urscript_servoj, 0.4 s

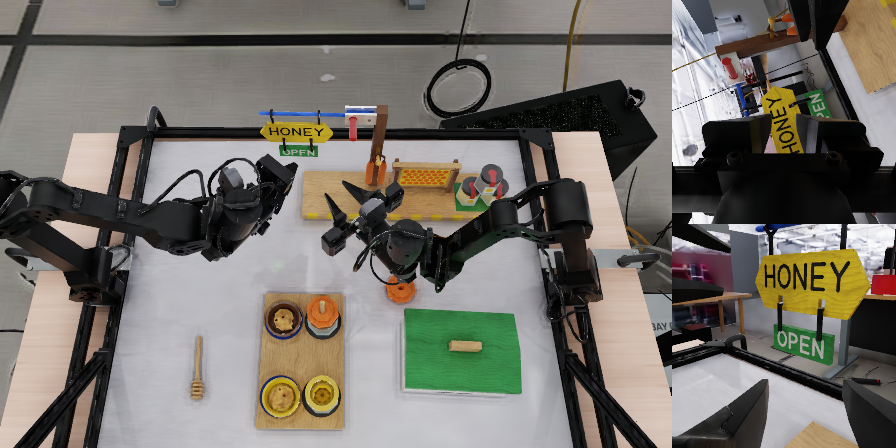R joints -3 117 47 71 48 -1, 150 -2 153, 77 64 0, 64 -77 0, 39. L joints 4 84 47 13 -51 -95, 154 81 217, 81 -53 -25, -8 33 -94, 25. Camera -314 8 1000, 43 -1 -90, 0 -100 1
servoj([-0.0473, 2.0365, 0.8127, 1.2317, 0.8353, -0.0110]) # right
rq_move(132) # right
servoj([0.0664, 1.4685, 0.8201, 0.2214, -0.8907, -1.6627]) # left
rq_move(175) # left

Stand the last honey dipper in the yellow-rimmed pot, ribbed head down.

rq_move(129) # right
servoj([-0.0430, 1.4356, 0.7923, -0.1372, -0.4778, -1.7399]) # left
rq_move(177) # left
